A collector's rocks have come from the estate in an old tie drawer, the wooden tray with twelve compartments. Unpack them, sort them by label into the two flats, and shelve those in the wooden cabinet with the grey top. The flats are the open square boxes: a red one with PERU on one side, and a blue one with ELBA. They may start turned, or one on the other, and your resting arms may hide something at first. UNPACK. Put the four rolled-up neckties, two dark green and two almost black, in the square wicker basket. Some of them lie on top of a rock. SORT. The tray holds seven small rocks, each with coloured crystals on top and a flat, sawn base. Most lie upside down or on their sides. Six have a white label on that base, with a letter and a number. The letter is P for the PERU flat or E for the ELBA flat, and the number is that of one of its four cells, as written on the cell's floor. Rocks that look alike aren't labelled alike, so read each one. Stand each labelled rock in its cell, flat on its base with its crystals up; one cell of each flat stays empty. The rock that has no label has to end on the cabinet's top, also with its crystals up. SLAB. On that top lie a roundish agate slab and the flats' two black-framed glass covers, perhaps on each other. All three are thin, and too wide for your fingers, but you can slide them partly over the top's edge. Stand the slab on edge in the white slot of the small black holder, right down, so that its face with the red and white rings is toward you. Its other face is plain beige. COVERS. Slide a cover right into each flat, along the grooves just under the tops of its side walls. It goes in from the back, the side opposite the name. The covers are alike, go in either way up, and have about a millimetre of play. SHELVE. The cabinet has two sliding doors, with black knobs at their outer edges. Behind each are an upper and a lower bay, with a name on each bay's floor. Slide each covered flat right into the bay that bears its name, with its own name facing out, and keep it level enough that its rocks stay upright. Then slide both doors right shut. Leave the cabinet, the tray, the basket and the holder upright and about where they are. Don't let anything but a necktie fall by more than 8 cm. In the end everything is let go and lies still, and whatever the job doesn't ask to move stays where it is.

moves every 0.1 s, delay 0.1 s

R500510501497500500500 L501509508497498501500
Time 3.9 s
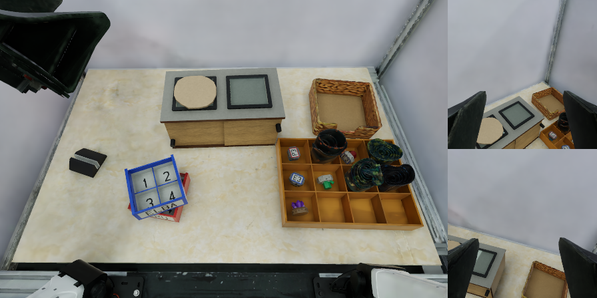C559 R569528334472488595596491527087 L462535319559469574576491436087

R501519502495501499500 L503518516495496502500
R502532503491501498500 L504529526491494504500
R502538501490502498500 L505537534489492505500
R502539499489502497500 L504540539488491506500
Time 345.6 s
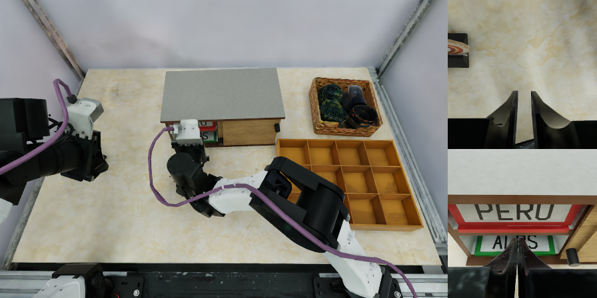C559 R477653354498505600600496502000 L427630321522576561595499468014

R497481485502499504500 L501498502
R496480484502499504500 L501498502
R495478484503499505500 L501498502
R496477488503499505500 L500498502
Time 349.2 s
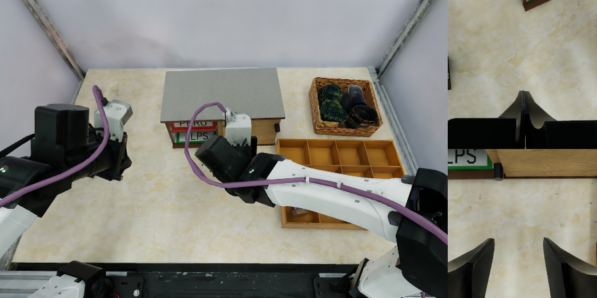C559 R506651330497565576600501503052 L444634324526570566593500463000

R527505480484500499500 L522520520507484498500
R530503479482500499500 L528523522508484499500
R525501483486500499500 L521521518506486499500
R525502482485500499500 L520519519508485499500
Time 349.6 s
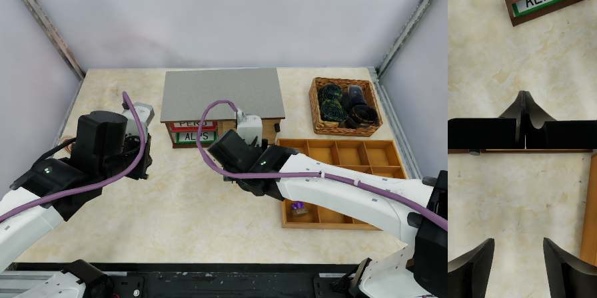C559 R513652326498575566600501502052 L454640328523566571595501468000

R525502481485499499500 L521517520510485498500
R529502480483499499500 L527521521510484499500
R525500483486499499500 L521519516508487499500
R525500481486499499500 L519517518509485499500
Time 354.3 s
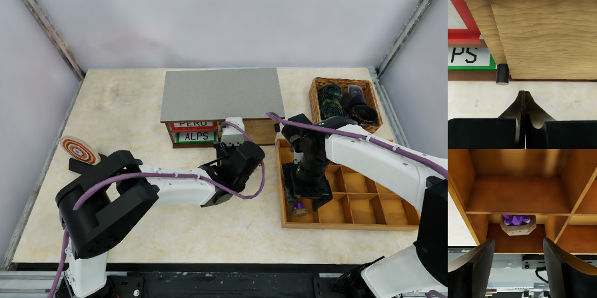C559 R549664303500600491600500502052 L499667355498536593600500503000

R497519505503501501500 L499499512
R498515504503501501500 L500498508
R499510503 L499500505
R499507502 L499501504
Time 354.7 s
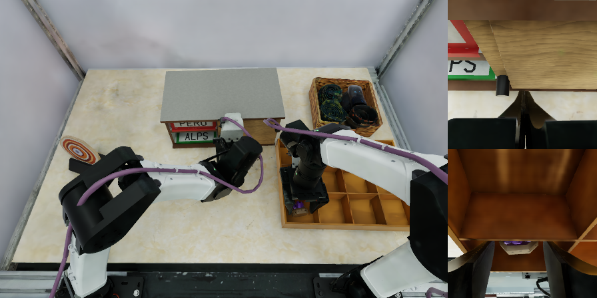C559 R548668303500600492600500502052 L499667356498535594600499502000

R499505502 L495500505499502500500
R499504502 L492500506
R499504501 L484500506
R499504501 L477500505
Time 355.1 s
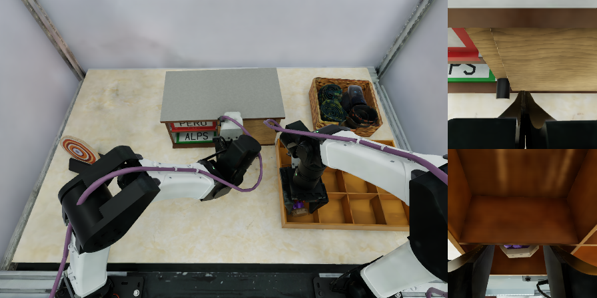C559 R548669304499600493600501502052 L499666358499536593600499501000

R499503501501501500479 L469500502
R499501502501501500479 L463497500500502500500
R499500501500501500485 L458492500
R500500500500501500490 L454490500
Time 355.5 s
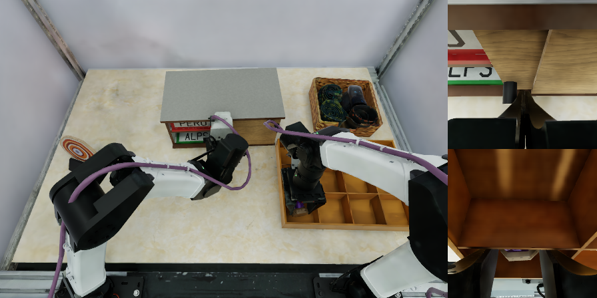C559 R548669304499600493600501502042 L490669359500537593600499501000

R501495498499501500490 L452491500
R501491496498501499490 L452491499
R501476496 L453492498
R501461497499501500490 L453493498
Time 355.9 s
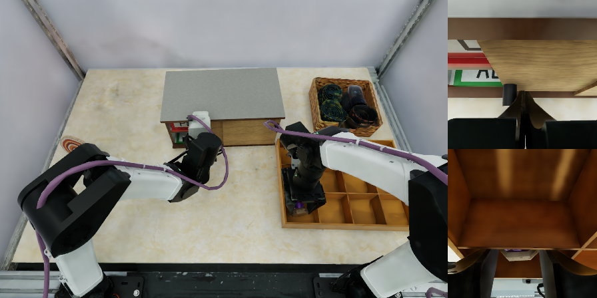C559 R548669303500600492600500502042 L476668359499537593600499502000

R498449505504500501490 L458493498
R495442512510499502490 L463493498502502501500
R496454509509499502490 L475493497502502501500
R495463512512498501490 L480494497501502501500
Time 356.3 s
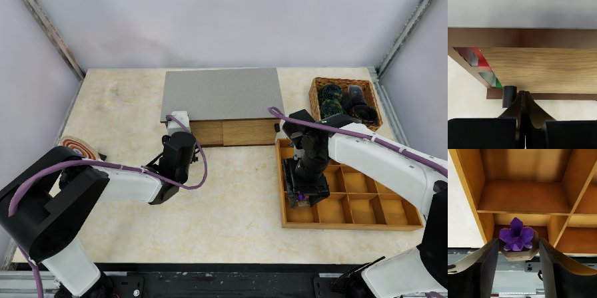C559 R547656307496600500600504501042 L464668359499537593600499502000

R494471516516498501490 L480495496
R491470524522497501490 L479496496
R488466534528497503490 L479496496501500502500
R486464541532497504490 L486496496
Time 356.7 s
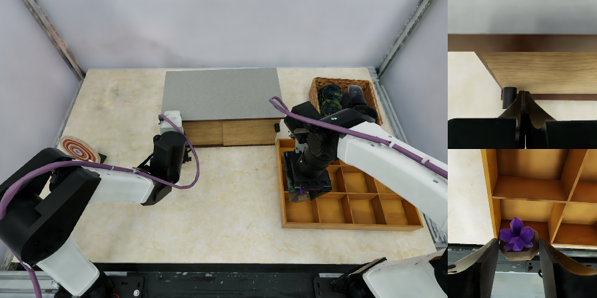C559 R545651309495599511600504505042 L460668359499537593600499502000

R485465544534497504490 L490496496
R485465546534497504490 L492497496
R485466545535497504490 L492497496
R486467544534497503490 L491497495
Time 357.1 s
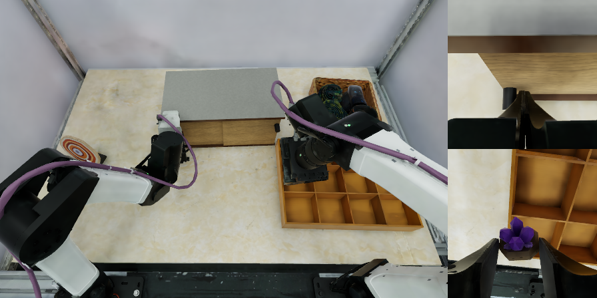C559 R541644318490592538599507509042 L460668359499537593600500501000

R487468543534496503490 L490498495
R486465545535496503490 L495497493500499501500
R486463546536496504490 L499498492499498502500
R485460546537497504490 L504494485498497503500
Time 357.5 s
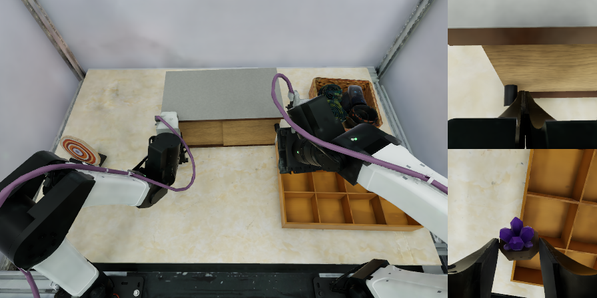C559 R538640326486580559599507514042 L460667358501536593600499500000

R483457547538497504490 L509490476498497503500
R483453547538497505490 L510486475499498502500
R483450548539497505490 L510487476499499500500
R483448547540497506490 L502497483498498500500
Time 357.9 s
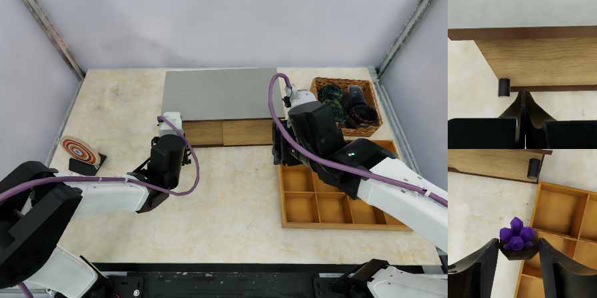C559 R535636335482562576598505520042 L463660354501534594600500499000

R483445546541497507490 L499506487496497501500
R482442545541497507490 L498510490496498501500
R482440544541497507490 L499510491496498501500
R481444544537498507490 L500508492497499500500
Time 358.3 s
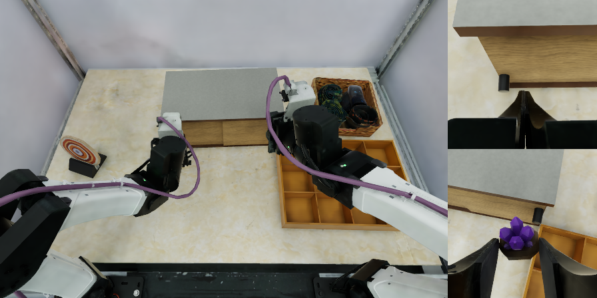C559 R531631345476537590597502525042 L463659353500534594600500500000

R482451543533498507490 L500508492497499500500
R483460541525499506490 L500507493
R484467536519499505490 L500504496
R489469529515500504490
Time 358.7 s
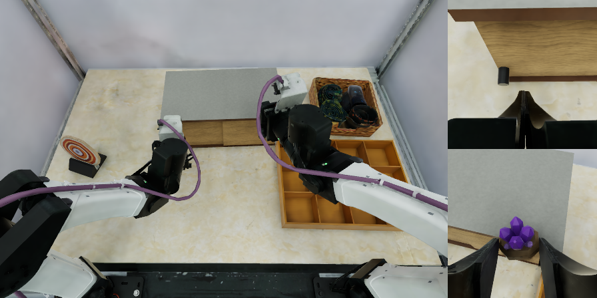C559 R526630355474523594596499527042 L463662351499537593600500501000

R490464528514500505490
R491460526514501506490
R491462525513501505490
R492466522512501505490
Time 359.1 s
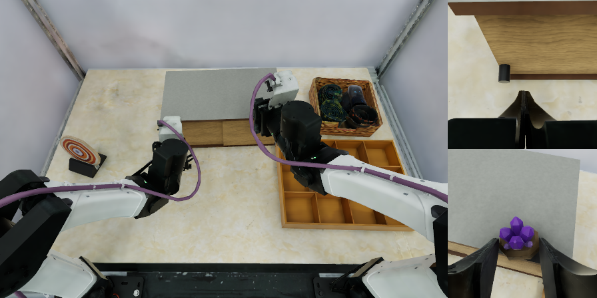C559 R524631360473520594596499527042 L463662350499537593600500501000

R494469520511500504490 L501498501
R496468517511500504490
R496467518511500504490 L501498501
R495466518511501504490
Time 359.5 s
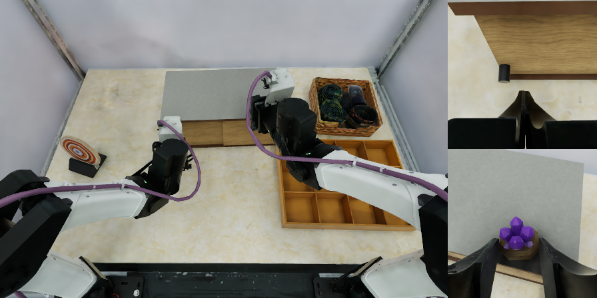C559 R523632362474521594596498527042 L463662350499537593600500501000

R494468519511501504490
R495468517511501504490
R496468514511500504490
R497466513511500504490
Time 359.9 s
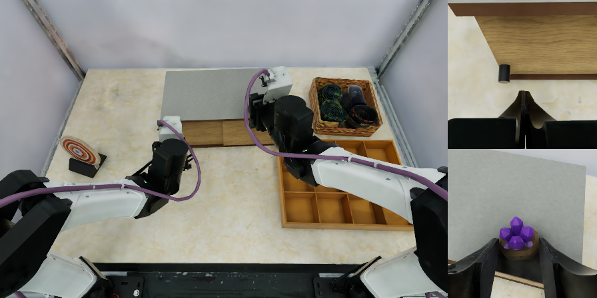C559 R522633364474520594596498527042 L463662350499537593600500501000

R497465512511500504490
R497466512511501504490
R497466512511501504490
R498469511510500504490
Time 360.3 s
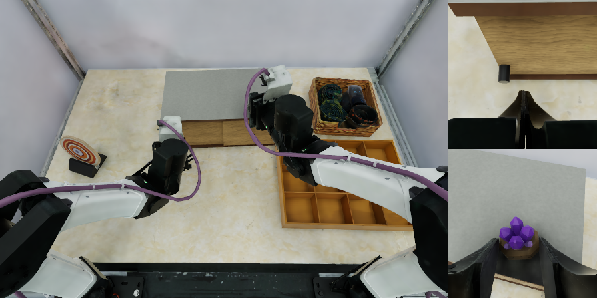C559 R521630365473517595596499527042 L463662350499537593600500501000

R499477507507500503490
R500489503504500501490
R500497500
hold
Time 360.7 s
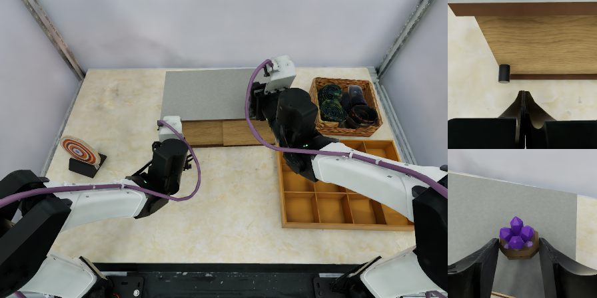C559 R521624368474510596596499527042 L463662350499537593600500501000

R499502499
R499503499
R499503499
R499503499
R500503499
R500503499
R500502499
R500503499
R500507499500500501490 L498496493499499501540
R500511499502500502490 L496493486498499503540
R500519499502500503490 L496483476498498503540
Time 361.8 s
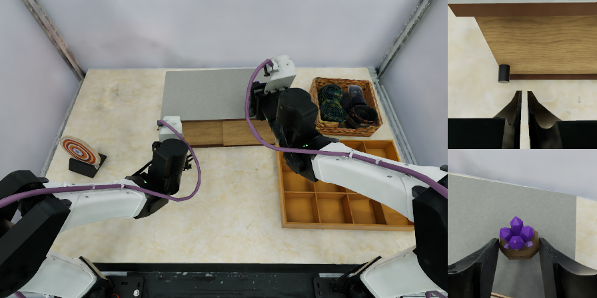C559 R521623368474508596596499527042 L463660350499537593600500501037

R501529498 L494477469497498503523
R501527498 L491485471496497504518
R501522498 L491489475496497503510
R501514498500501501490 L493495480497497502500
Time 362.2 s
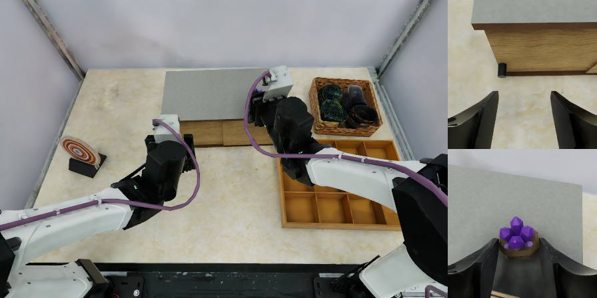C559 R521631368473509596596499527042 L465648343501533594600498500059

R502509498 L494502485496498503500
R502508497 L495504491497498502500
R502508497 L493508495497497503500
R502509497 L493510497497497503500
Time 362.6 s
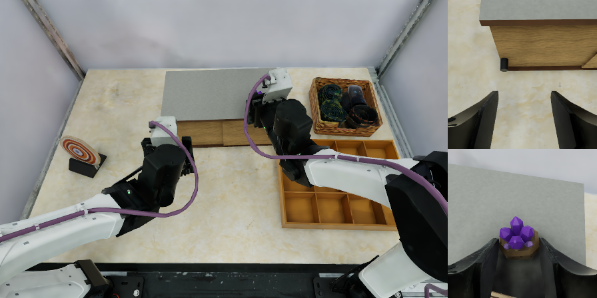C559 R521631368473507596596499527042 L464647340501534594600498499059

R502509497 L494509497497498502500
R502509497 L495508498497498502500
R501509497498500500521 L496508498498498502500
R501505498499500501521 L496506499
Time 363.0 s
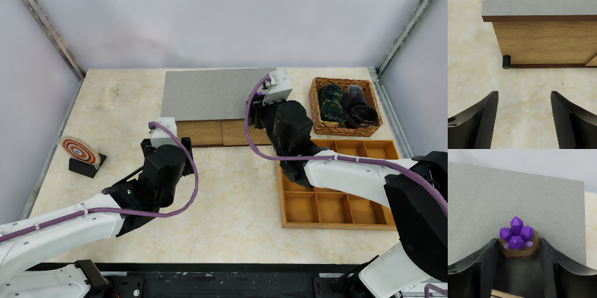C559 R521633367473508596596499527052 L463648339499535593600499501059

R500502499500500501517 L498505500
R500503499 L499504500
R500504499 L499503500
R500503500 L500501499
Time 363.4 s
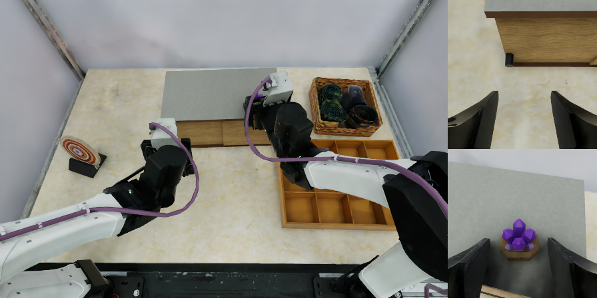C559 R521633367473507596596500527062 L463649339498536593600500502059

R500503500
R500503500
R500503499
R501501497
R503499495498500499500
R506494489
R509488483
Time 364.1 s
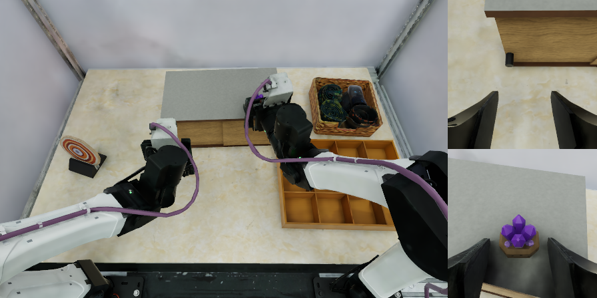C559 R522634367473508596596500527062 L463649339498536593600500502059

R514483473
R517478467499501499500
R517475465498503500500
R516475464497504500500
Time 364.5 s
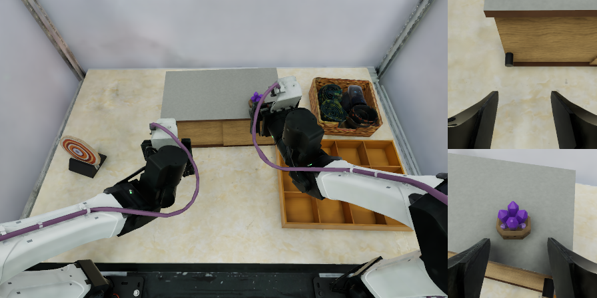C559 R526629358474509596596500526062 L463649339498536593600500502059

R515485463491508499500
R516497465486511497500
R515506473485512496500
R515510477484512495500
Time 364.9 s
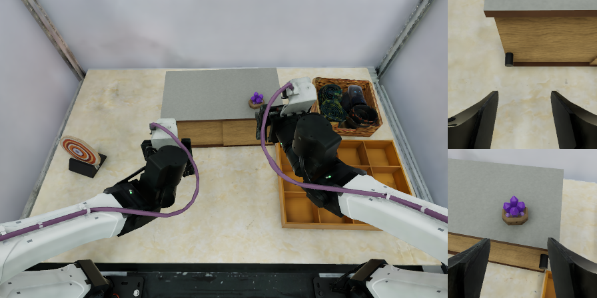C559 R528624348479515597598502521062 L463649339498536593600500502059

R515504482486512496500
R514496483489511497500
R513490485492510499500
R512489487494510499500
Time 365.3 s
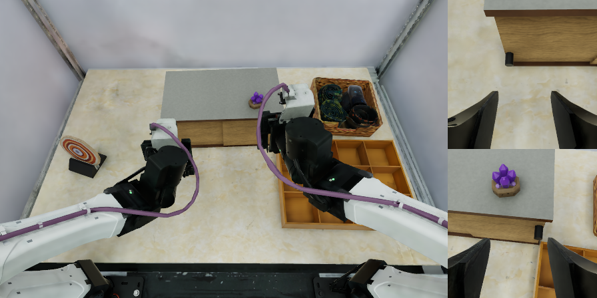C559 R531627343488529595599501512062 L463649339498536593600501502059

R509490490496508499500
R509490491496507499500
R509489490497506499500
R509486490497507499500
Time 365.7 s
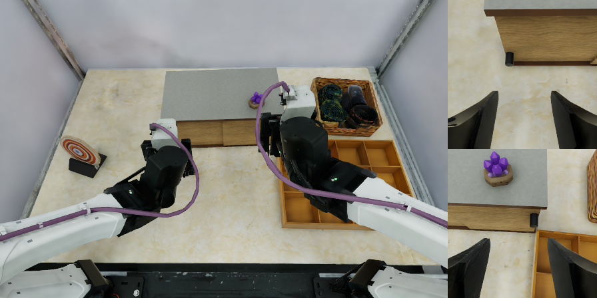C559 R532628340493535594600500508062 L463649339498536593600501502059

R507484491498506500500
R506484494500505500500
R506486496501504500500
R506486498501503500500
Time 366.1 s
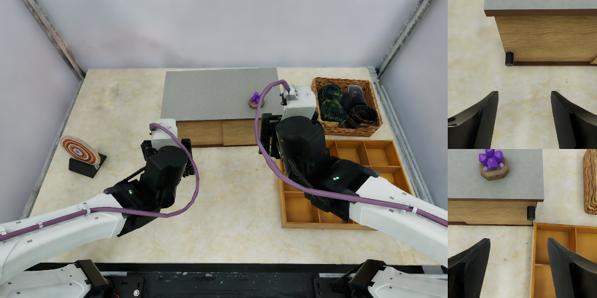C559 R532628339496537593600500505062 L463649339498536593600501502059

R505486498
R504485499
R504484499502502500500
R503484500503502501500
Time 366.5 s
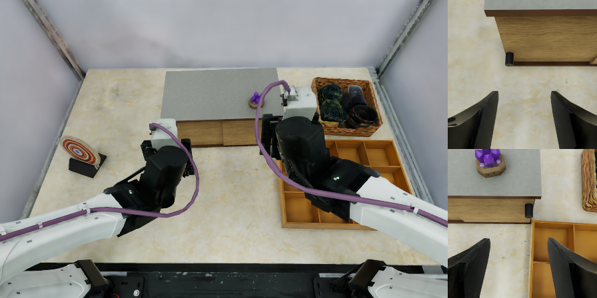C559 R533627338497538593600499504062 L463649339498536593600500502059

R502489500
R501496499
hold
R500503500
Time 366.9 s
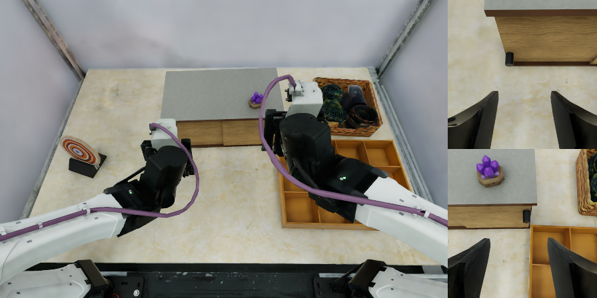C559 R533624338498535594600500502062 L463649339498536593600500502059

R499502500
hold
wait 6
R498505502499500500460
R497508504499499500460
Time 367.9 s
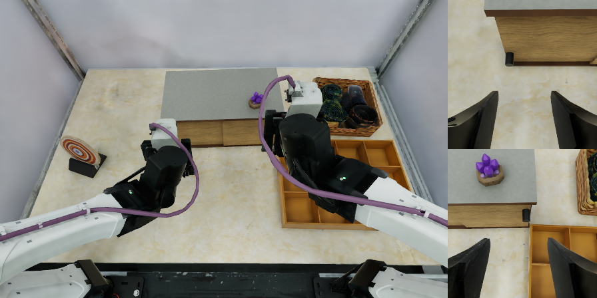C559 R533624338498535594600500502051 L463649339498536593600501502059

R496517507498499501460
R495523510498499501476
R494529512497499502481
R495535512496499501495
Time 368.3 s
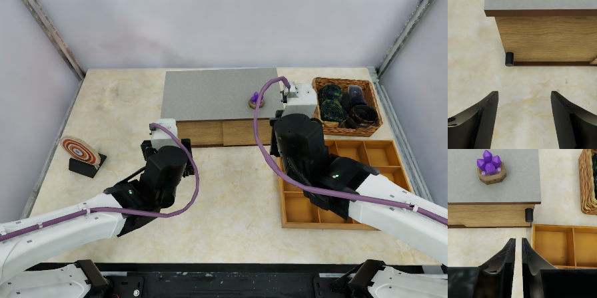C559 R531628340497537593600500503000 L463649339498536593600501502059

R497537512495499501500
R497536511496499501500
R498529510497499502500
R499524509498499502500
